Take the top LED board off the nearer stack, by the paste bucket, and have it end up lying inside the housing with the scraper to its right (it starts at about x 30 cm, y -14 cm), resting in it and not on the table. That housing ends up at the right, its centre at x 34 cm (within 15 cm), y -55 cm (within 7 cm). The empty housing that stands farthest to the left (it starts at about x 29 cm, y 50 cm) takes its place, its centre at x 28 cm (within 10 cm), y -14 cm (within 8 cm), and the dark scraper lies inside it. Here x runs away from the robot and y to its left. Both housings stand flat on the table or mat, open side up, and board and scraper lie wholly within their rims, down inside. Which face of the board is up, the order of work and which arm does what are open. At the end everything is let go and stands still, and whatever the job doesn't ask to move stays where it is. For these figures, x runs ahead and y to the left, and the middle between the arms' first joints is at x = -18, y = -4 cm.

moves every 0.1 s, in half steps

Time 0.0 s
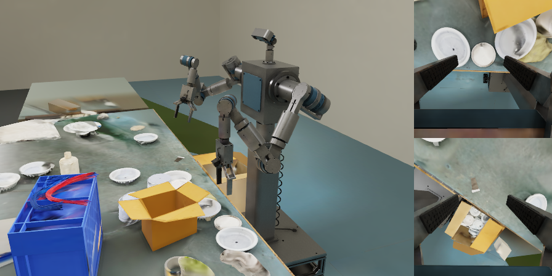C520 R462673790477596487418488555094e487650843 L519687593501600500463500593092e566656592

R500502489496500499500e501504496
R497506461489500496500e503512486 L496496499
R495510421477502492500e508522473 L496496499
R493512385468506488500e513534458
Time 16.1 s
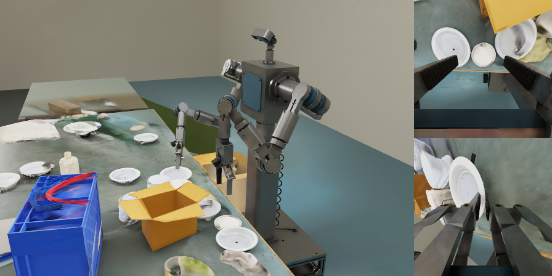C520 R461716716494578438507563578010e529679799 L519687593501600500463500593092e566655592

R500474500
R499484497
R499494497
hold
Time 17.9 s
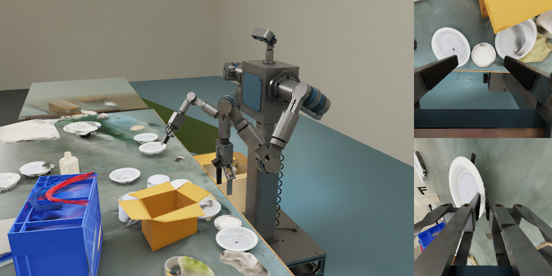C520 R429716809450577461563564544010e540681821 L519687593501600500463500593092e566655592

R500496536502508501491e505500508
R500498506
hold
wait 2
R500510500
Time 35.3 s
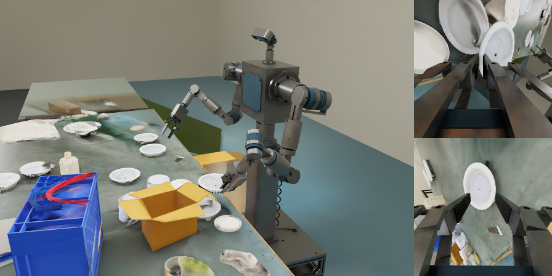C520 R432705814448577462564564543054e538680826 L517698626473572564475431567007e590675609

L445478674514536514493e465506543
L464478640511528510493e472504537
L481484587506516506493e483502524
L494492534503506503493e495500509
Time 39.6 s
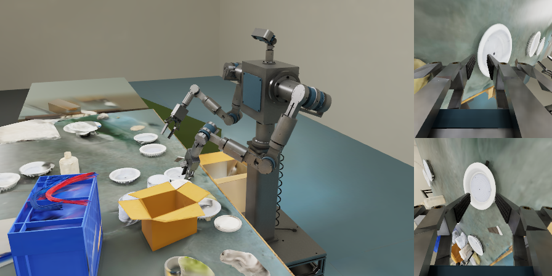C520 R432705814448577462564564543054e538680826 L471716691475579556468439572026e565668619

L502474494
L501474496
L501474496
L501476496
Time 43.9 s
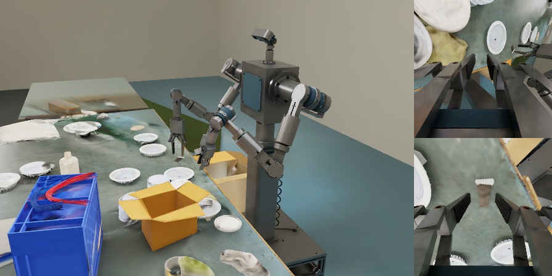C520 R457720775500600500593500464054e514674798 L493689664480579558474438575026e571663597

hold
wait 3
R502504501
R502508501
R502508501
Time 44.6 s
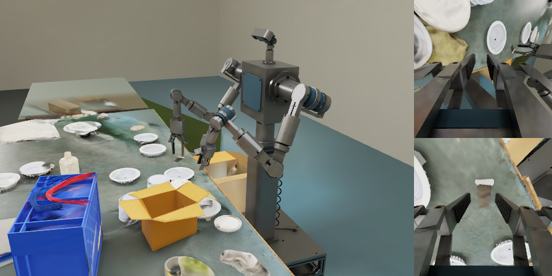C520 R457721775500600500593500464054e515675798 L493689664480579558474438575026e571663597

R502508501
R502508501
R502508501
R502508501
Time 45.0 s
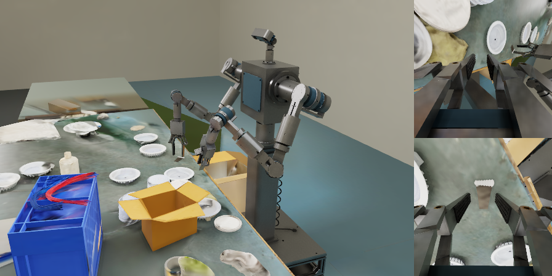C520 R457722775500600501593500464054e516675798 L493689664480579558474438575026e571663597

R502506501
R502506501
R502506501500502500500
R502504501
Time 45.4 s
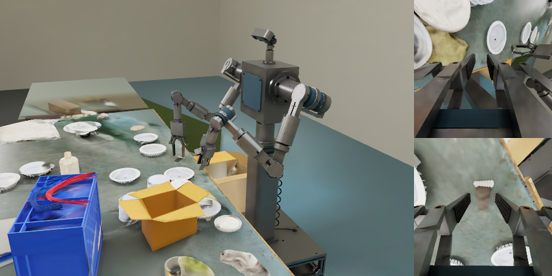C520 R457724776500600501593500463054e517675798 L493689664480579558474438575026e571663597

R500504500
R500504500
R502504501
R502506501
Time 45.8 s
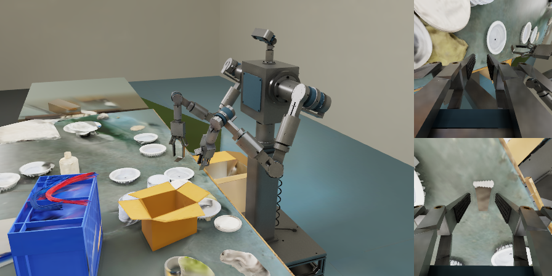C520 R458724776500600501593500463054e517676799 L493689664480579558474438575026e571663597

R502506501
R502504501
R500504500
R500506500
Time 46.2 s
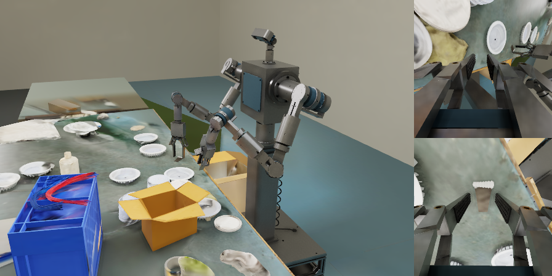C520 R458725776500600501593501463054e518676799 L493689664480579558474438575026e571663597

hold
hold
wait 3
R500504500
R501508498
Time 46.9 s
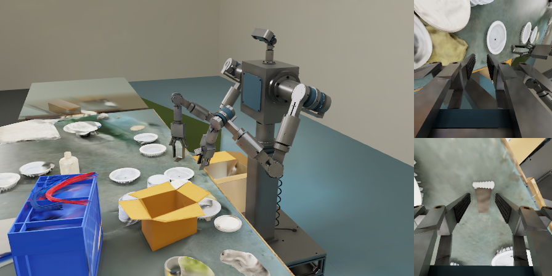C520 R458726776500600501593501463054e519676799 L493689664480579558474438575026e571663597

R501510498500500500496
R501510498
R500506500500500500460
R500502500500500500460
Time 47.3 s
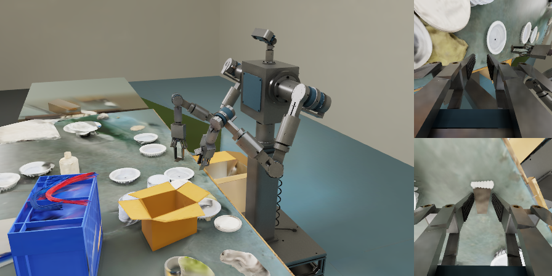C520 R458727775500600500593500464036e519676799 L493689664480579558474438575026e571663597

R500500500500500500462
R502500494500502500468
R503496497500500500468
R500498500500500500468
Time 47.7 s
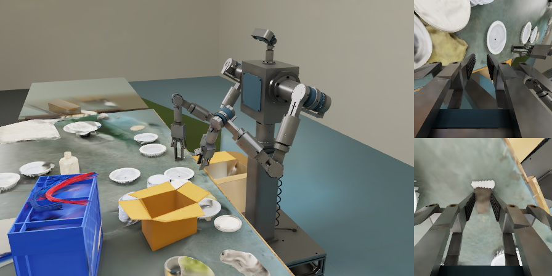C520 R458727775500600500593500463033e519676799 L493689664480579558474438575026e571663597

R500488500
R500476500
R498470499
R500472500
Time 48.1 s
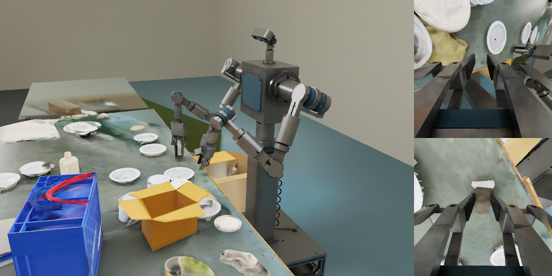C520 R459723775500600500593500463033e517675798 L493689664480579558474438575026e571663597

R500472500
R500470500
R499470502
R497472501
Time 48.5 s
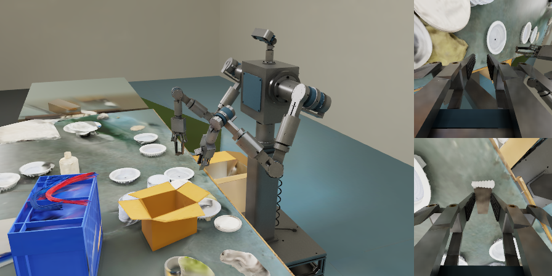C520 R459717775501600500593499463033e514674797 L493689664480579558474438575026e571663597

R498472499
R500470500
R500482500
R500496500
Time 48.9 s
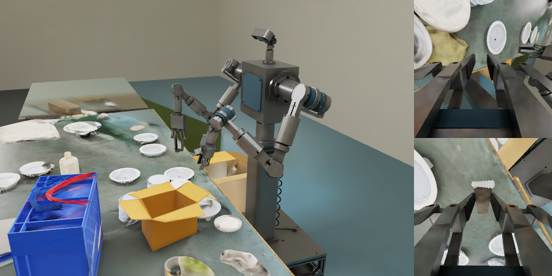C520 R459712774500600500593500463033e511673796 L493689664480579558474438575026e571663597

hold
hold
R496500482e498498493
R492502435496496499490e489488472
R489504379494490498490e482478449
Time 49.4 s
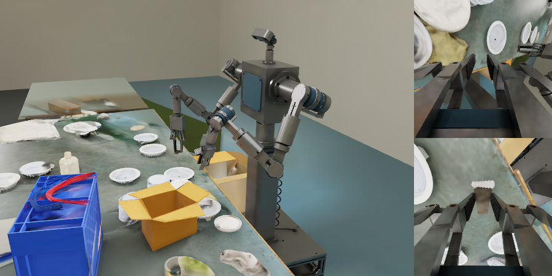C520 R457713766501600499593499464033e510671792 L493689664480579558474438575026e571663597

R493502333494486498490e477466430
R501498311494484498490e474456420
R513498311497486501490e476450419
R522498329501488503490e482448421
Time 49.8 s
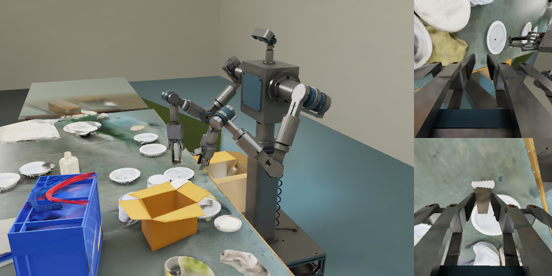C520 R459714729502600497596497472033e505662777 L493689664480579558474438575026e571663597

R523498360505490504490e485448431
R520500399505496504490e489458447
R512500443e495474468
R504498478e498490487
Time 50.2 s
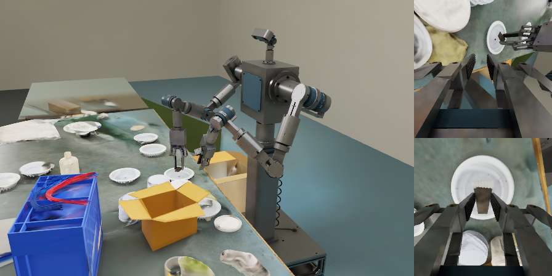C520 R463714710501600499597499476033e503655767 L493689664480579558474438575026e571663597

R499498496
hold
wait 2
R502512501
R501524503
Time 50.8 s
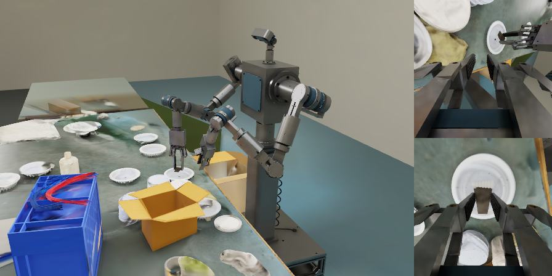C520 R463715709501600499597499475033e504655767 L493689664480579558474438575026e571663597

R501530503
R501530503
R503528503
R501526503
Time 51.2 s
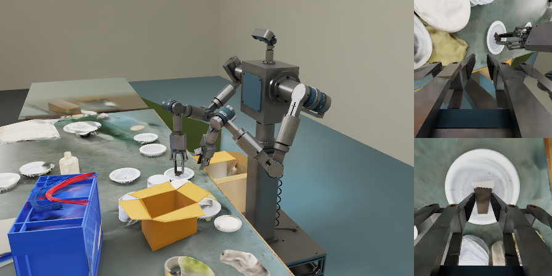C520 R463721710501600499597499475033e505658768 L493689664480579558474438575026e571663597

R500522500
R500520500
R499510502502500501520
R499502502502500501520
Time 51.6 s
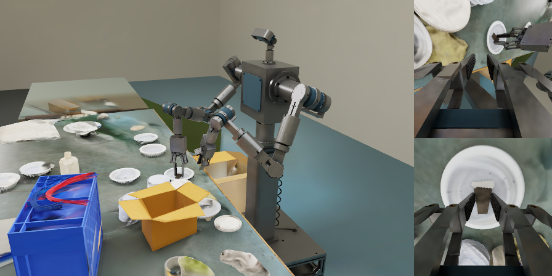C520 R463724710501600499597499475040e506659769 L493689664480579558474438575026e571663597

R500500500500498500518
R500500500500498500505
hold
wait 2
R500490500
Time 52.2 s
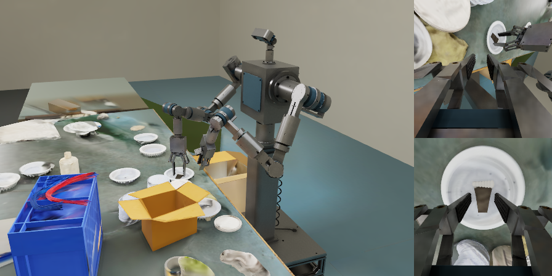C520 R463724710500600500597499476051e506658769 L493689664480579558474438575026e571663597

R500478500
R500474500
R500474500
R500476500500500500509
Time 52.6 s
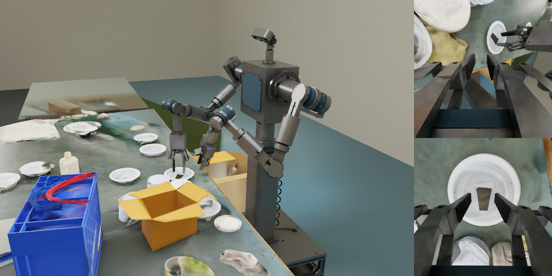C520 R462719711500600500597500476052e505657768 L493689664480579558474438575026e571663597

R500474500500500500509
R500474500500500500518
R500474500500500500514
R500474500500500500520
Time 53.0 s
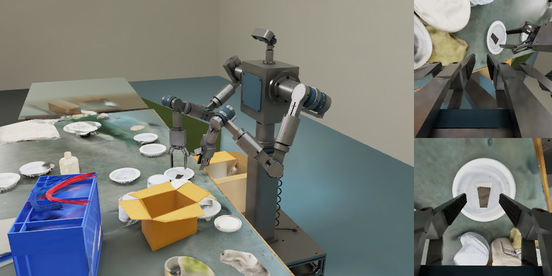C520 R462714711500600501597500476071e503655767 L493689664480579558474438575026e571663597

R501474498500500500513
R500474500500500500520
R500474500500500500514
R500484500500500500509
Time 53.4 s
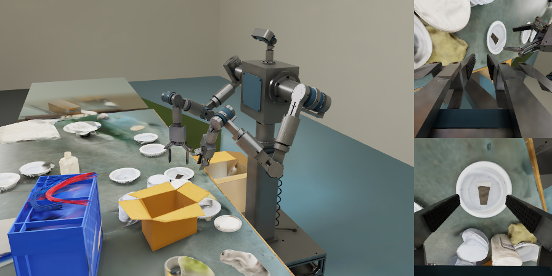C520 R462709711500600501597500476092e502654766 L493689664480579558474438575026e571663597

R500494500
R500500500
hold
hold
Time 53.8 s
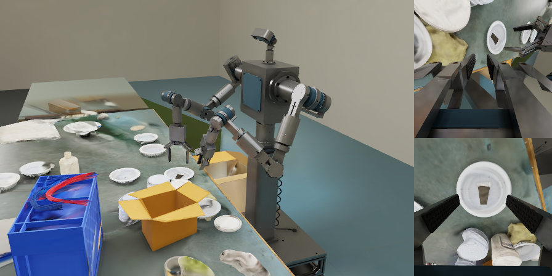C520 R462709711500600501597500476092e502653766 L493689664480579558474438575026e571663597

hold
hold
hold
hold
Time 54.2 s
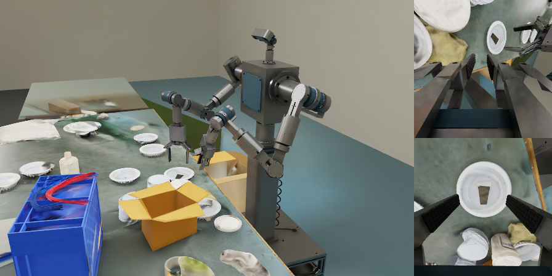C520 R462709711500600501597500476092e502653766 L493689664480579558474438575026e571663597

hold
hold
hold
hold
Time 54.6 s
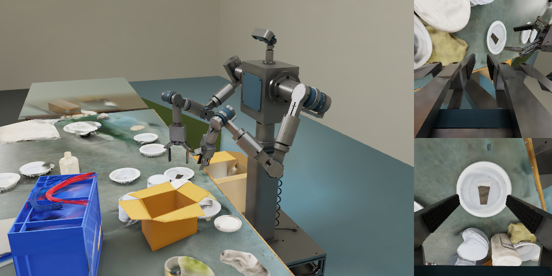C520 R462709711500600501597500476092e502653766 L493689664480579558474438575026e571663597

done
